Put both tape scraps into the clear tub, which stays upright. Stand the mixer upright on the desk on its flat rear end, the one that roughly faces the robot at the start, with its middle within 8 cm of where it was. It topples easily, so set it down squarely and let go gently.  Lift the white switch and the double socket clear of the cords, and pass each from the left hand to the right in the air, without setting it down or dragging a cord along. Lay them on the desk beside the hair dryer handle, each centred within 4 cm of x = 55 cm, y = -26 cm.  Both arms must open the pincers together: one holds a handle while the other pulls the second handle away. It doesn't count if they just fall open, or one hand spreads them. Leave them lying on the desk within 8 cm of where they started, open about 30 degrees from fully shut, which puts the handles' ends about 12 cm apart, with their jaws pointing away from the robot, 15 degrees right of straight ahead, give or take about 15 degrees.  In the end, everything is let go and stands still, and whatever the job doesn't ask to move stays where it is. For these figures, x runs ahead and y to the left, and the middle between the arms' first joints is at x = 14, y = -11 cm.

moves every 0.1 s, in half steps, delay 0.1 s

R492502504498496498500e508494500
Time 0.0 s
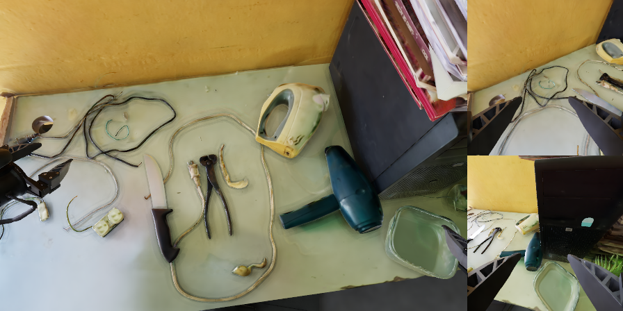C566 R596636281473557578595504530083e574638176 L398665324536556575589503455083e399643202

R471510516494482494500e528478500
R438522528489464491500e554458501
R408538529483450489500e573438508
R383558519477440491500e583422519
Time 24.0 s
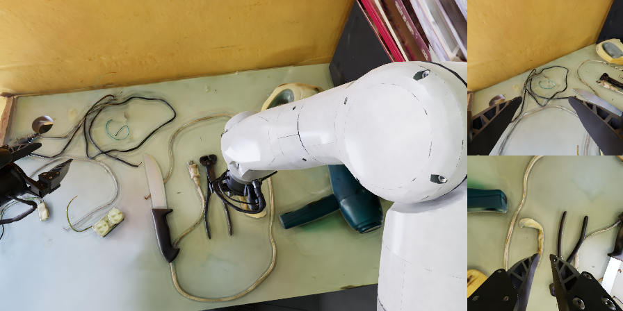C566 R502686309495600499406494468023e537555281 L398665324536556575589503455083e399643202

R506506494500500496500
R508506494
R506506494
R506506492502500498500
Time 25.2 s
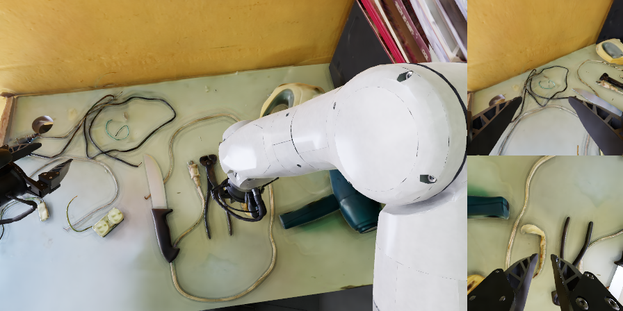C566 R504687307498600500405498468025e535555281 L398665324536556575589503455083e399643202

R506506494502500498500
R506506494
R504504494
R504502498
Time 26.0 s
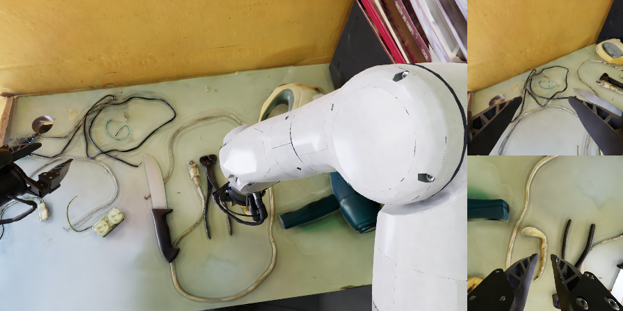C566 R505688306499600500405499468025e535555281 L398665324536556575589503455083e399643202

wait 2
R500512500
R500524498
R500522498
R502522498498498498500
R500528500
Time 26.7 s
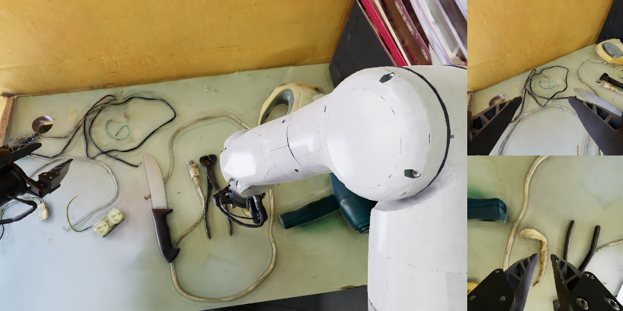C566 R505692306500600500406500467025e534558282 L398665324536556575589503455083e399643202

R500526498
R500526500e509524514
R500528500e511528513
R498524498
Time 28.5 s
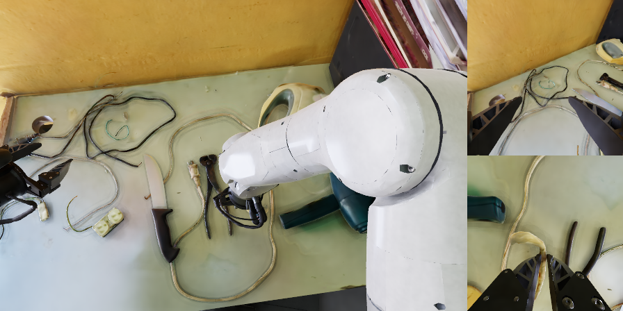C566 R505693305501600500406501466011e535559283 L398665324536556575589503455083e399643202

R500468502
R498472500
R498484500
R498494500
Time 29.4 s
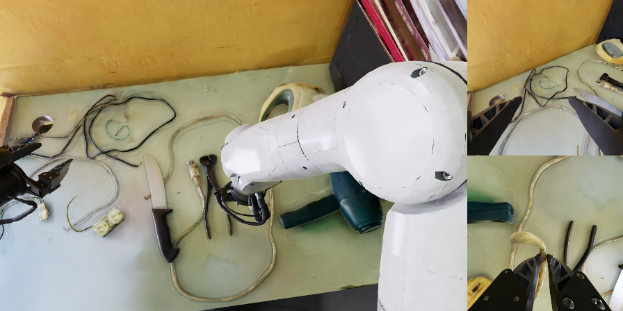C566 R509686306501600501404501471011e540553279 L398665324536556575589503455083e399643202

R699436504512560495490e602428436
R700432468512572501490e619428411
R670442430509576512490e624440393
R615460403505572520490e617460385
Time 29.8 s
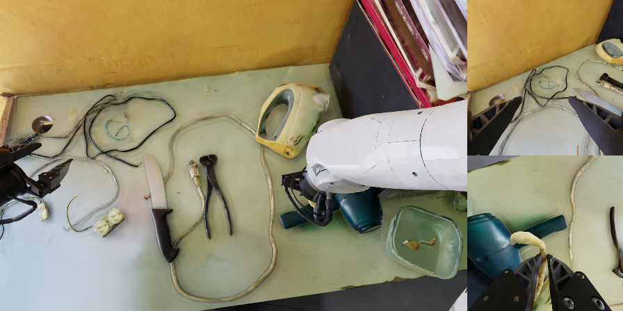C566 R546675304503600508401502515011e559541266 L398665324536556575589503455083e399643202

R558478398501562524490e602480392
R517490415499548524490e577494411
R499496446501528518490e545500443
R497498478500510508490e519500475
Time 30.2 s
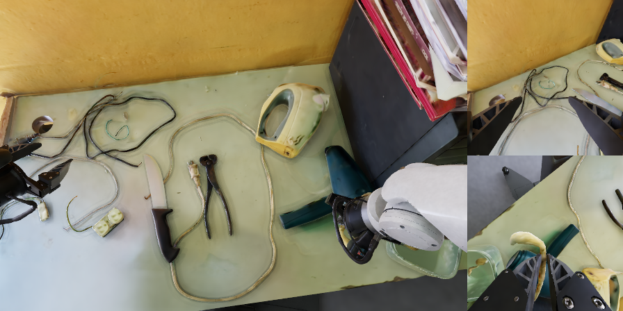C566 R557670286491599510415487552011e578537247 L398665324536556575589503455083e399643202

R500498496
hold
hold
hold
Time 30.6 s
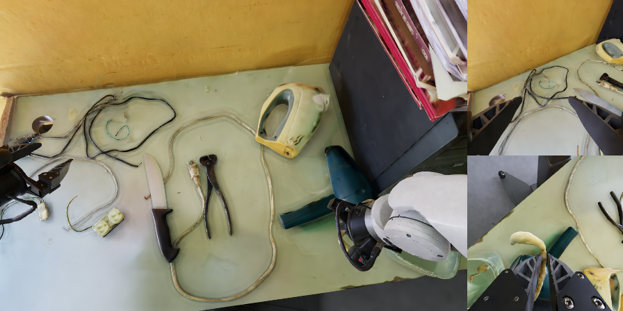C566 R557670284489599510417485554011e580537244 L398665324536556575589503455083e399643202

R514502507502512502490e504502498
R555508521504544508490e516506491
R614514531509580510490e527512482
R666518526512600507490e535518476
R693520507514602503490e535518474
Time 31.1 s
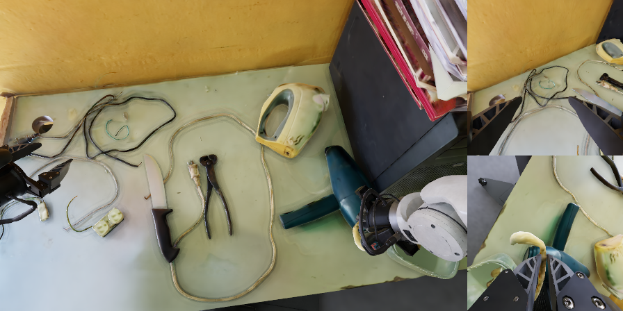C566 R571672289489597519446478581011e583539242 L398665324536556575589503455083e399643202

R683518485512588497490e531518478
R629512478508556496490e519512485
R557504487504522498490e508504494
R516500497
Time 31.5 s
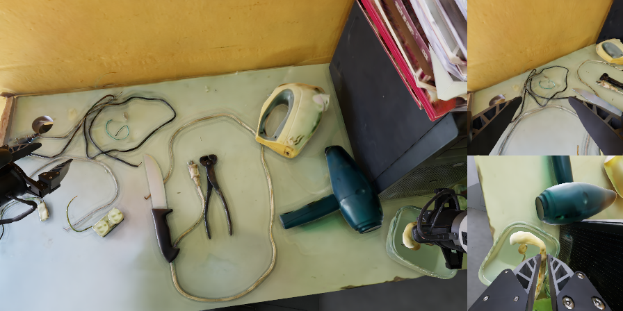C566 R601675288502596529492471595011e589541238 L398665324536556575589503455083e399643202

hold
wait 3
R500512498
R500524496
R500532494
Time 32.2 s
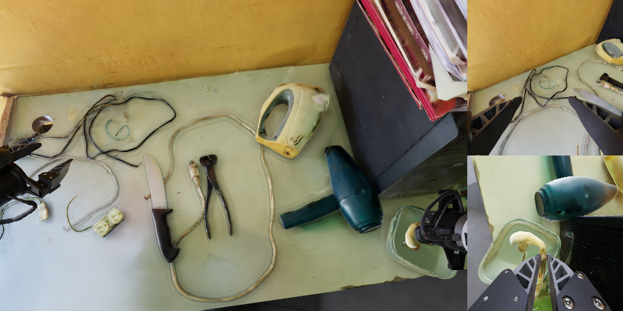C566 R602676288502595530494470595011e590542239 L398665324536556575589503455083e399643202

R500526496
R500526496
R500528498
R500532496
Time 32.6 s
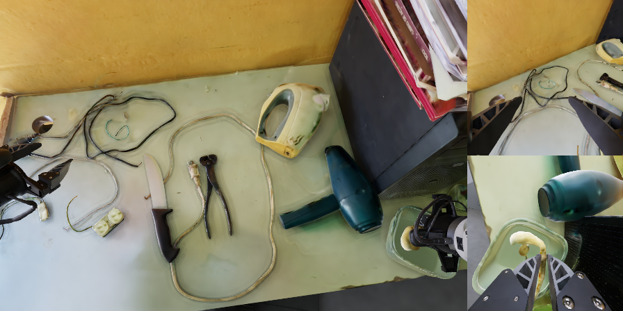C566 R602681287502595530494470595011e593547241 L398665324536556575589503455083e399643202

R500532496
R500528496
R500526500
R500528504
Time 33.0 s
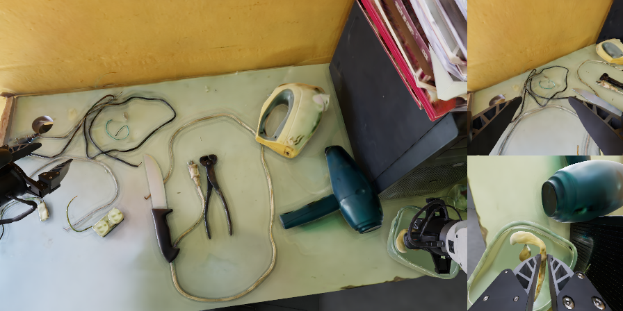C566 R602687287502595530494470595011e596551242 L398665324536556575589503455083e399643202

R500532504
R500524502
R500512500500500500514
R500504500500498498514
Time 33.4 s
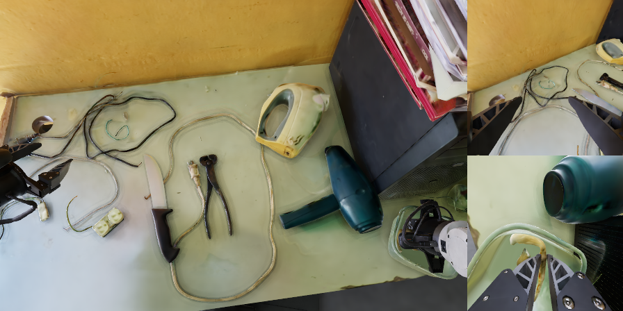C566 R602692288502595530494470595012e598556244 L398665324536556575589503455083e399643202

R500502498500498498511
hold
hold
hold
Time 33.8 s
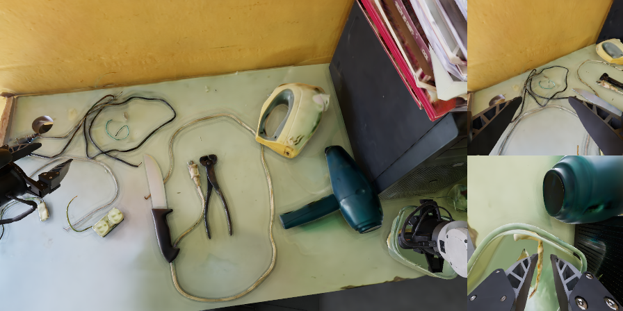C566 R602692288502595530493470595024e598555244 L398665324536556575589503455083e399643202

hold
R500490498
R500476500
R500468502
R500468502
R500470502
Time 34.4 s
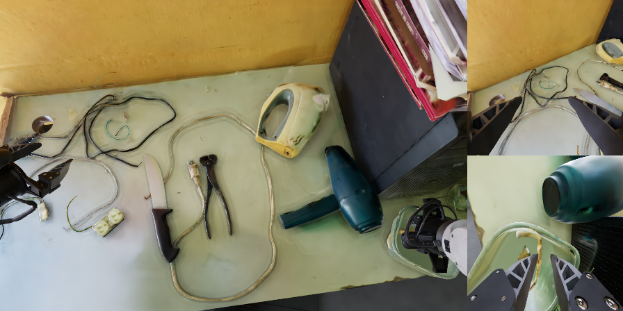C566 R602688287503595530493471595024e596552243 L398665324536556575589503455083e399643202

R500476502
R500474502
R498470500
R500468502
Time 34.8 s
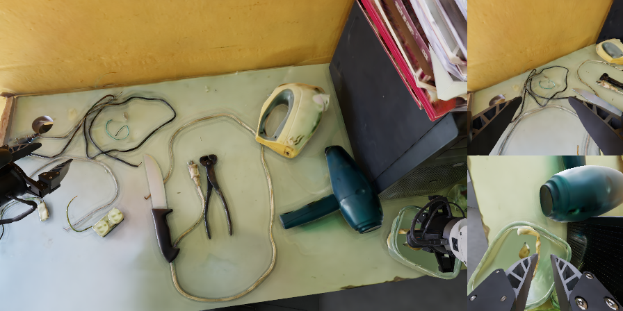C566 R602683287503595530493471595024e593548241 L398665324536556575589503455083e399643202

R500470502
R500470502
R500474502
R500486502
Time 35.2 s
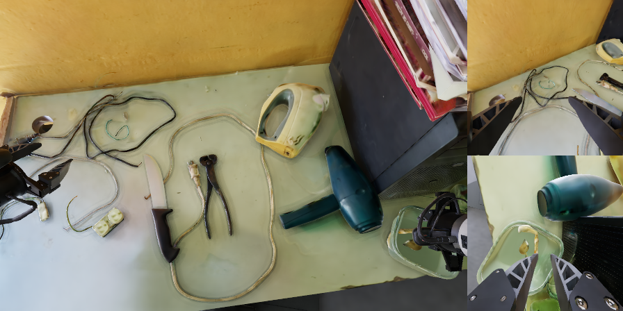C566 R602677287503595530493471595024e590543239 L398665324536556575589503455083e399643202

R500496502
hold
hold
R498498500e502500496
R498496498500502504500e505500488
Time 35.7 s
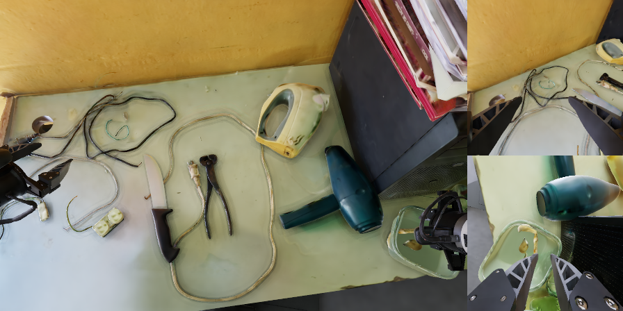C566 R602676287503595530493471595024e590542238 L398665324536556575589503455083e399643202

R496494498502502506500e511502475
R494492496504500508500e516504463
R488490497507498510500e519506453
R482490495507498514500e523512445
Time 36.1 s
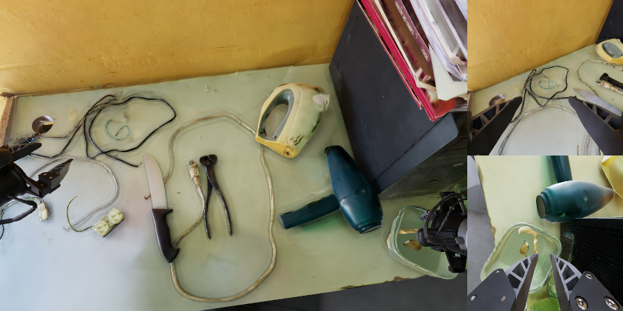C566 R601675287499595531494469595024e592543233 L398665324536556575589503455083e399643202

R476490495507498516500e526518436
R468490498509496518500e528526430
R454492501511492521500e530536428
R444494505511488521500e532546430
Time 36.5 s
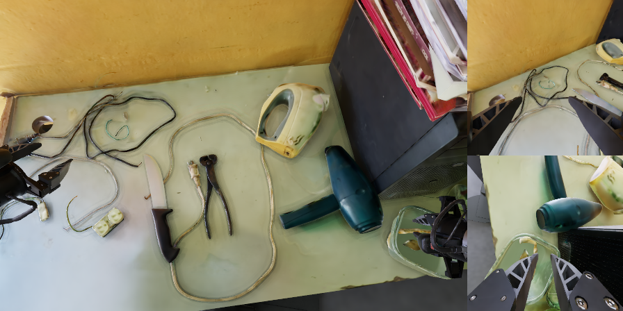C566 R595673285487592536495464593024e597547221 L398665324536556575589503455083e399643202

R432494510511484521500e532556434
R421492515513478523500e531564440
R411490519515474523500e531572450
R403488522515470521500e530580460
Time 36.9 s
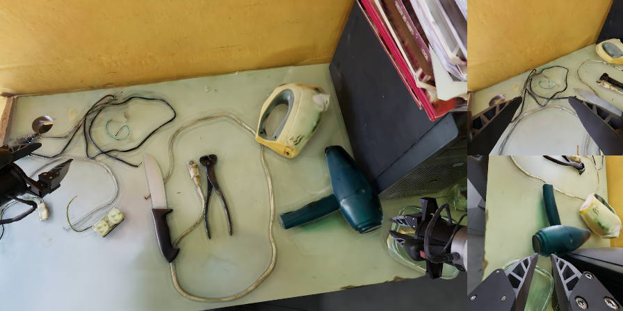C566 R581673286467586539488455589024e604559208 L398665324536556575589503455083e399643202

R393484524517462519500e527584474
R391480526519458515500e525586490
R391476526521454509500e522584505
R391474526522450505500e519580521
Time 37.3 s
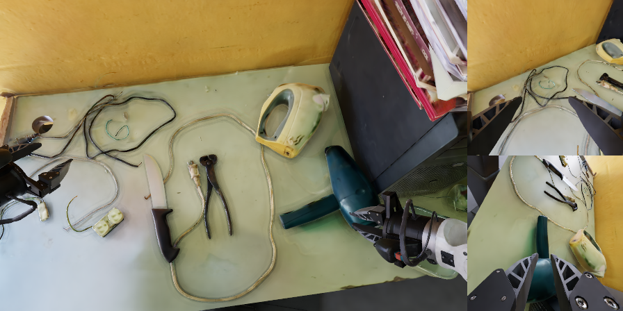C566 R560670290447577535470444577024e609575204 L398665324536556575589503455083e399643202

R397472526522448501500e516572535
R405470524524446495500e513562547
R417470521525446487500e509548556
R429472520527448482500e506536562
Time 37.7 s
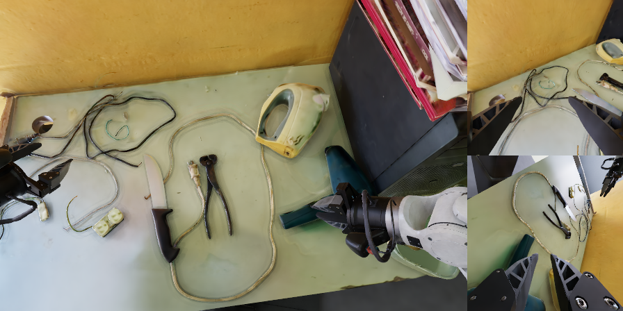C566 R540666294437574524444435551024e612589212 L398665324536556575589503455083e399643202

R441474521529448478500e502524566
R453476523529450474500e498512568
R465476524528454470500e496498568
R480476527528460468500e494486562
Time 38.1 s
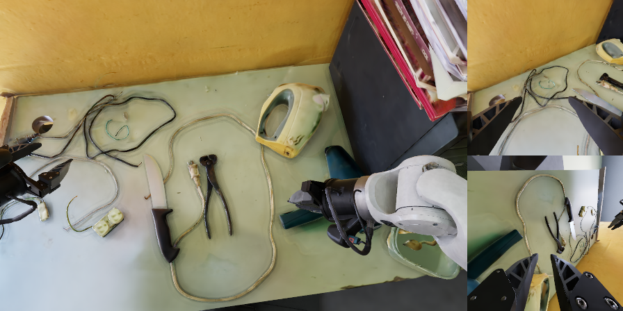C566 R529662298443581517420441514024e612594225 L398665324536556575589503455083e399643202

R490474531528464466500e491480557
R496476530526466466500e491476551
R500476530524470471500e489474545
R506478530522476473500e490472535
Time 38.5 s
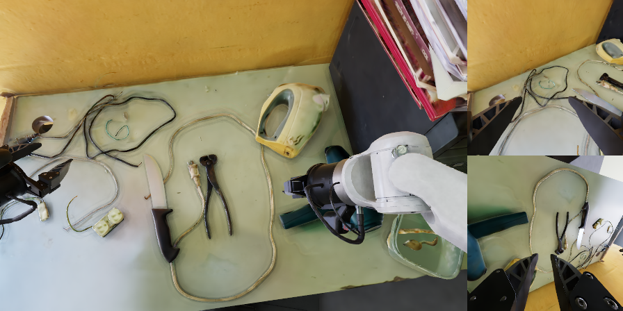C566 R527657303459589520409462482024e611590236 L398665324536556575589503455083e399643202

R508480528519482475500e490474529
R507482522515486479500e491478523
R507484518511490485500e495482514
R505490510508494492500e496488508
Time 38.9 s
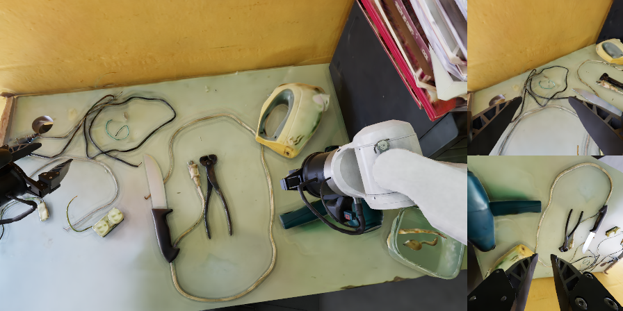C566 R529654308471592526408480468024e609586241 L398665324536556575589503455083e399643202

R502496506e498494504
hold
hold
hold
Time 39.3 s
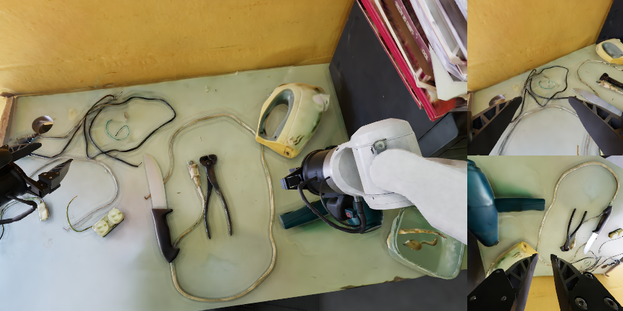C566 R529653309473592528408483465024e608584243 L398665324536556575589503455083e399643202

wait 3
R498500508500502500500e496498508
R500506530500508498500e490494529
R501514558500518496500e477492553
R499524582498526492500e464490576
R494532597497530490500e449492593
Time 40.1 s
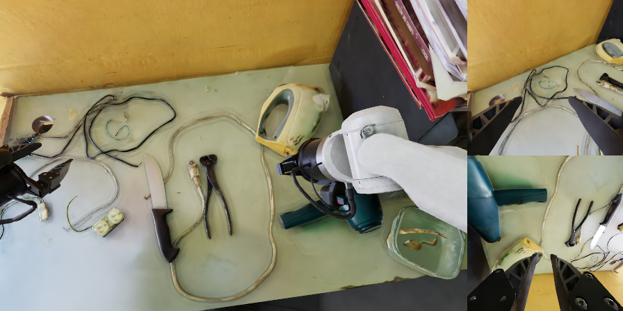C566 R529655318477593531405485474024e605583250 L398665324536556575589503455083e399643202

R486534603499534490500e436496598
R478538599499538490500e424502597
R469540592499538488500e413508593
R462538576499536490500e409512581
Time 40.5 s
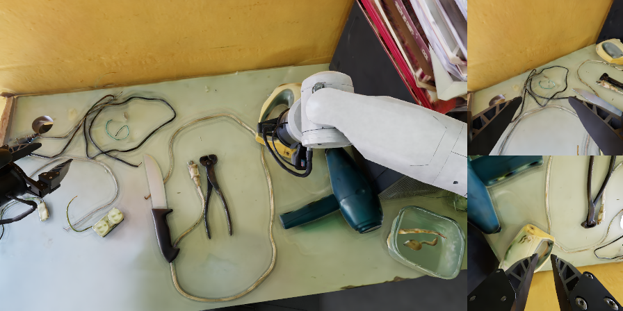C566 R525661339493594534400493499024e591582269 L398665324536556575589503455083e399643202

R457534559498532492500e412514567
R460530540498528492500e421516553
R467524526498522494500e438516536
R479514511498512498500e463510520
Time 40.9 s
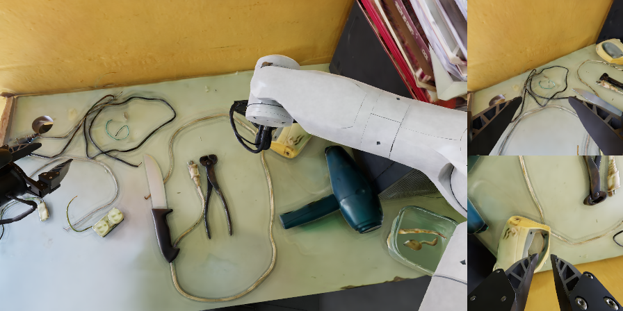C566 R517667350506594534402499521024e575584282 L398665324536556575589503455083e399643202

R492506504e486504507
hold
R500504498
R500504498
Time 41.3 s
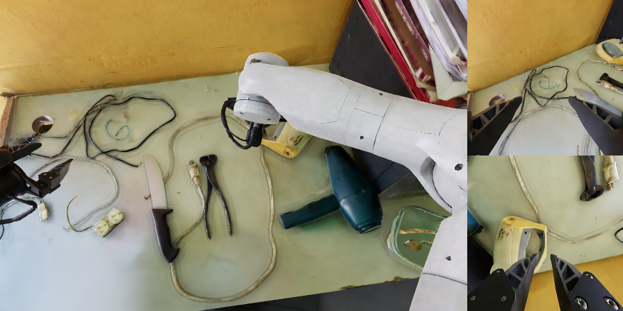C566 R515668351508594533403500524024e571585284 L398665324536556575589503455083e399643202

R500504498
hold
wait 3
R502512504500500500521
R502522508500500500521
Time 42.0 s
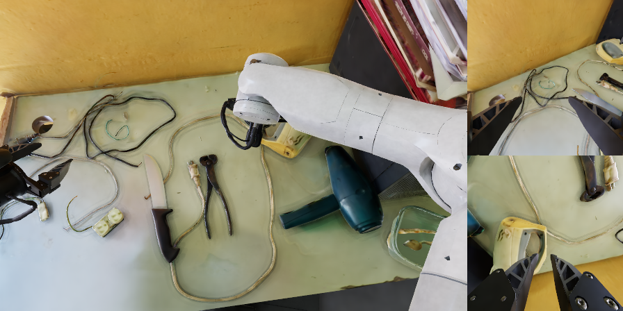C566 R515669351508594533403500525029e570586284 L398665324536556575589503455083e399643202

R505528510500500498512
R505528510
R502522508
R502522508
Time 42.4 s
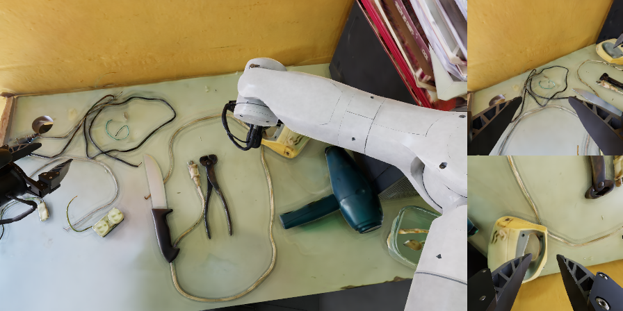C566 R516674353509594533403500525045e569588285 L398665324536556575589503455083e399643202

R503524510
R505528510
R505528510
R505530510
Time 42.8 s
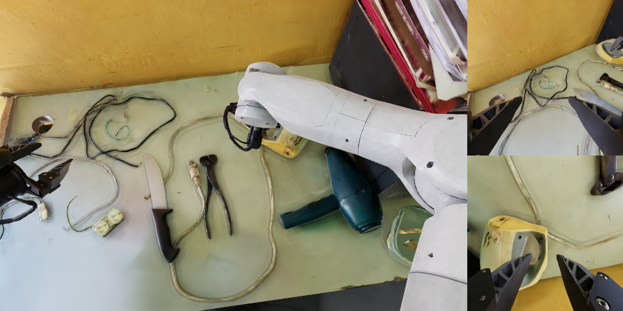C566 R516679355509594533403500525045e567591286 L398665324536556575589503455083e399643202

R503528510
R502526508
R503526510
R505528510
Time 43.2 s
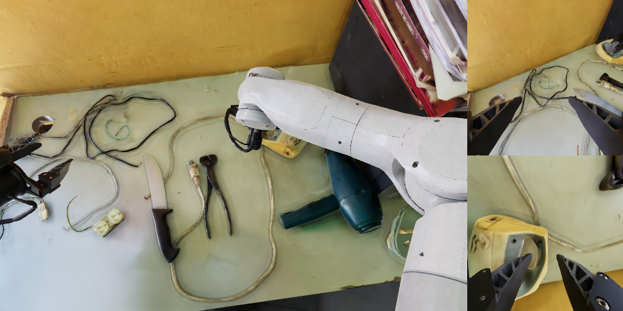C566 R517684357509594533403500525045e566594287 L398665324536556575589503455083e399643202

R505528510
R505528510
R503528510
R503528510
